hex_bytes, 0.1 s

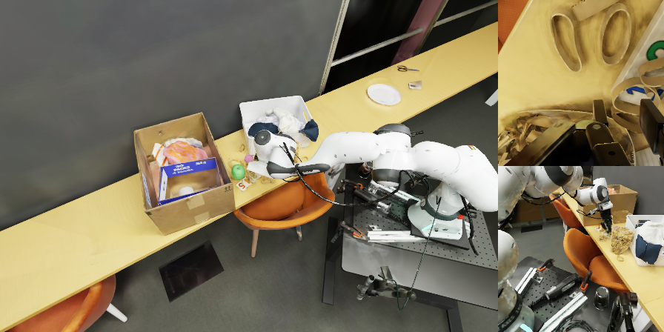R 101 1076 794, 14 95 30, -92 1 40, 30. Camera 1151, 0 81 59, 100 0 0

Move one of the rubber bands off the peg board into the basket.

7FB801803800800800A90
